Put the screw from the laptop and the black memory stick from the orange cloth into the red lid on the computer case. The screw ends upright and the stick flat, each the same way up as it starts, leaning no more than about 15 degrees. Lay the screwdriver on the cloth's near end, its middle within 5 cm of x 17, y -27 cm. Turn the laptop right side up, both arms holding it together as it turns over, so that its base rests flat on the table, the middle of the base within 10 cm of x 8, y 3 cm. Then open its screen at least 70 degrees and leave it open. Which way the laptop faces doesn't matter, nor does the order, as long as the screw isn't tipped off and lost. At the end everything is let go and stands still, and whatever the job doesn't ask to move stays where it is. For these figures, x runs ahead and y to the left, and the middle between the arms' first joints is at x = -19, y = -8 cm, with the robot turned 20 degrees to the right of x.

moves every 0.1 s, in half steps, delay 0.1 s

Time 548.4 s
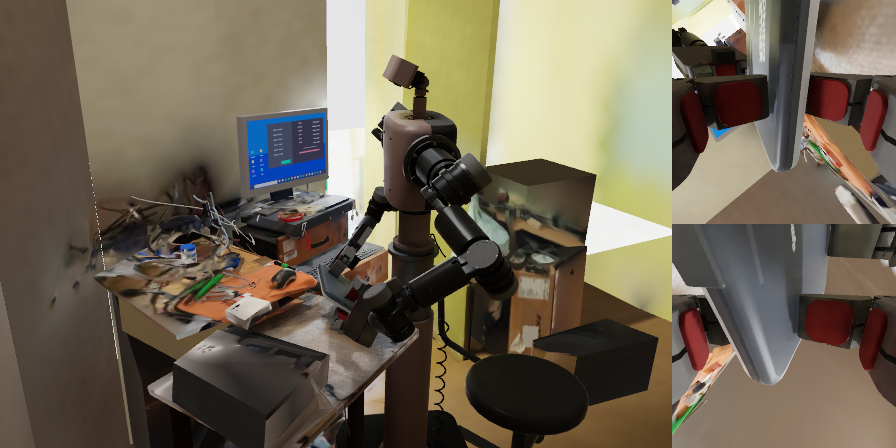C520 R495688645462517409546418466000e586658769 L508694628471530591452578459000e581623537

R500528498503500492500 L498522500499496490500e506516505
R498526500503500492500 L498522500499496490500
R496524500503500492500 L498520500499498492500
R498526500501500492500e480516514 L500522500501498490500
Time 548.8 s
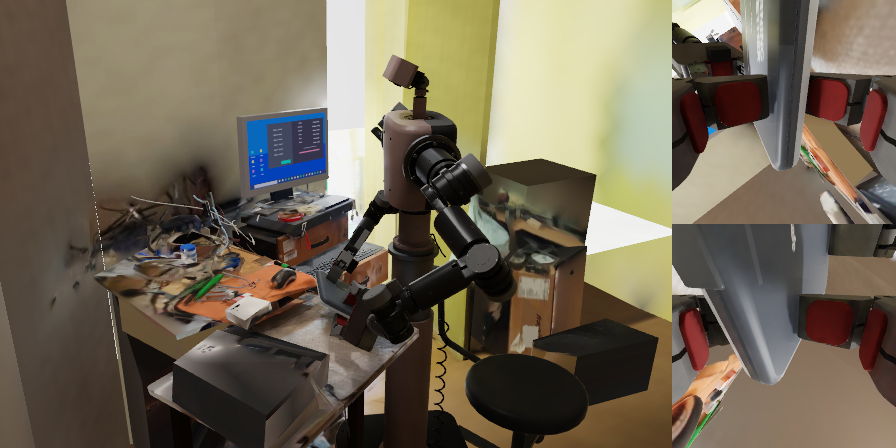C520 R494693646463521410539415464000e583661771 L507699627470533590458580457000e581625538

R498526500501498492500e473522523 L500524500501498488500
R500530500501496492500 L502524500501500488500
R496528502501498494500 L500524500501500488500
R498528500501500492500 L498524500501498488500
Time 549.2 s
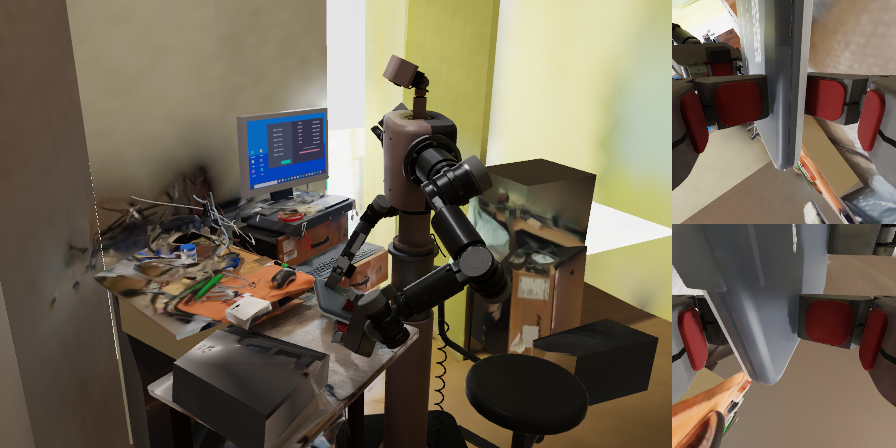C520 R494698645465523409533412465000e579663774 L506703627472535590464583457000e578627538

R498526500501500492500 L500522500501498490500
R498526500499498492500e469518523 L500522500501500488500
R498526500499498492500e463522528 L498522500501500488500
R500528502501498492500 L498520500501500490500
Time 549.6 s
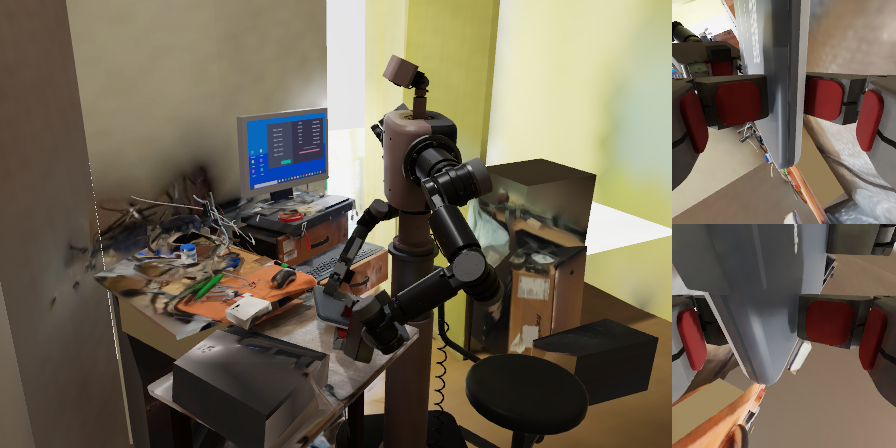C520 R493704645467525409526410466000e575666776 L506708627475536590471586457000e575630539

R498520502500498496514 L500514500501500494535
R500516502500498500510 L502510500500500498535
R502522502500500500534 L503510492500500500522
R502528502500500500532 L502514484500500500507
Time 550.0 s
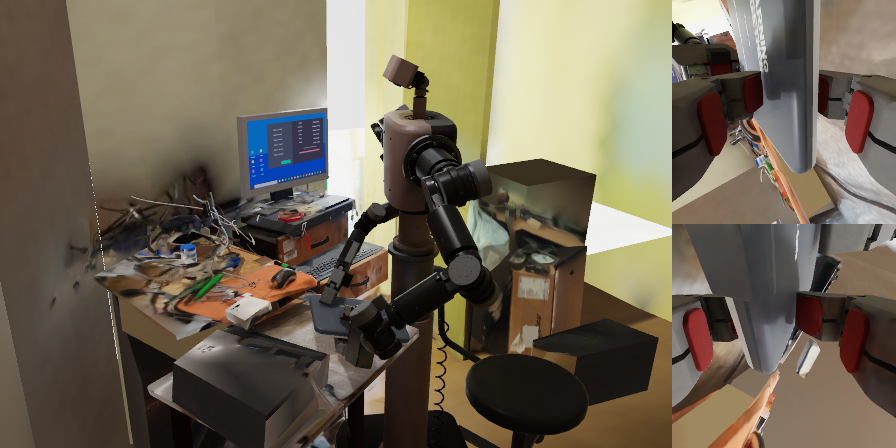C520 R492708646468526409524409466028e570668778 L507713627477538590477587457042e573632540

R504524500506500497519 L504510482494498499510
R504518500513500495509 L508506479488498499510
R502506502515502494510e519484468 L516504480484500496509
R504506504519500492513e516484465 L512502479479500494511
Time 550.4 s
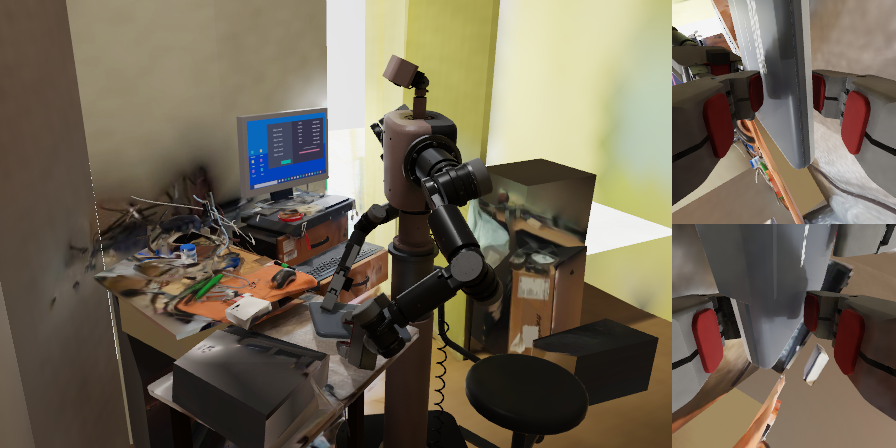C520 R493713646469531410524411461049e571667776 L509715624476541588478586454051e574629539

R507498511513500495509 L514498479486500497510
R506492519504502496509 L516498478494500499508
R510494523502500498507e501512530 L511498475496500500507
R510496523500500498509e496518542 L511498475498500500505
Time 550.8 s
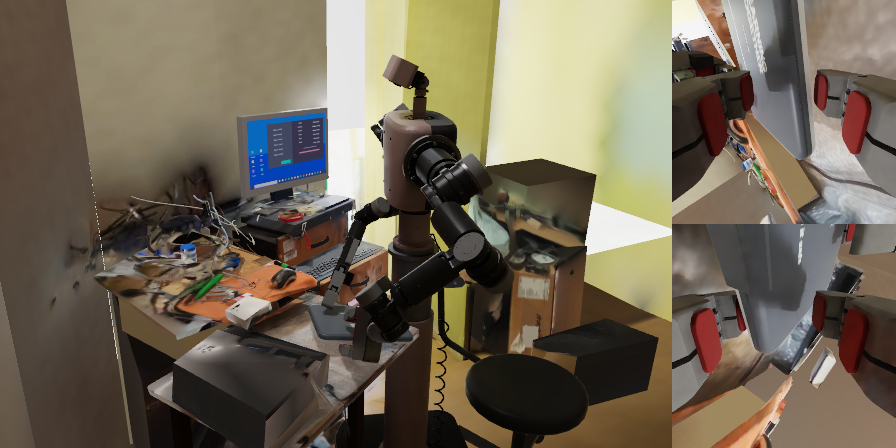C520 R494713649470540413520414453071e575664772 L511714619477550583481581445071e574617535

R508500515 L505498486
R506502515 L503500486
R508500519 L504500482
R508502517 L504500482
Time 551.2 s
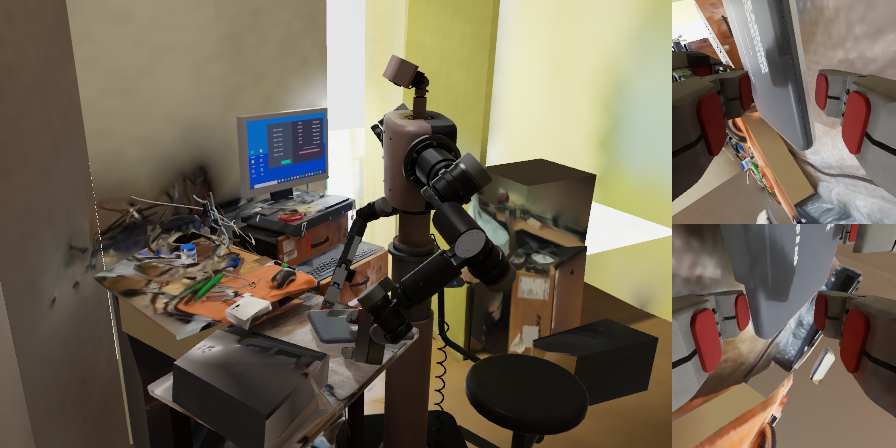C520 R496712653470540413521414453073e575667778 L513713615477551583481581445074e575616535

R506502517e497508526 L504500484e514512503
R504502517e495508528 L502500484e514512503
R506504515 L501500486500498500500
R507502513 L501500488
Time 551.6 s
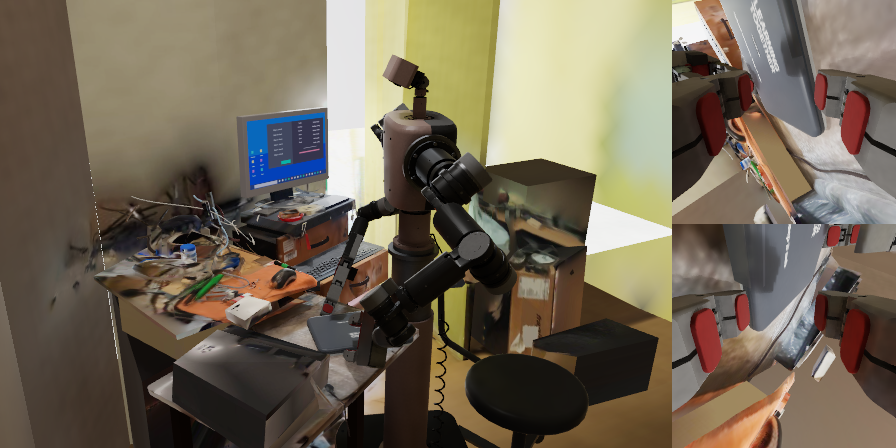C520 R497712656471541413521414453074e575668783 L514714611477551583481581444073e577617535

R503502506 L501500492
R503500506 L501500494
R503500510 L501500492
R503502510 L501500490
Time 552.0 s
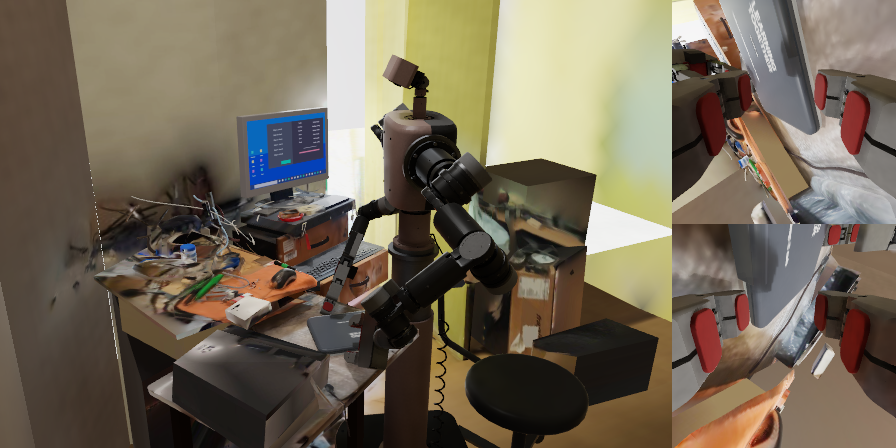C520 R497712658470540413521414453074e576668784 L514714610477551583482581444073e577617535

R503502508500498498500 L501498492
R503500506 L501498494
R503500508e508498501 L503500494e510508503
R503500506e512496499 L503500494e510508503
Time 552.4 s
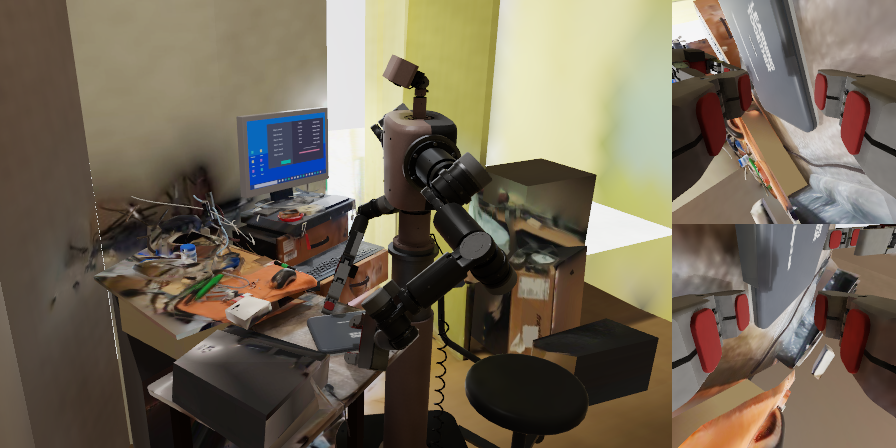C520 R498712660472541413521414453074e575668787 L514713608476551583481581444073e577617535

R502502504 L498500496
R503496510 L501494490
R506488519 L504486484500498500500
R505494513 L503494490
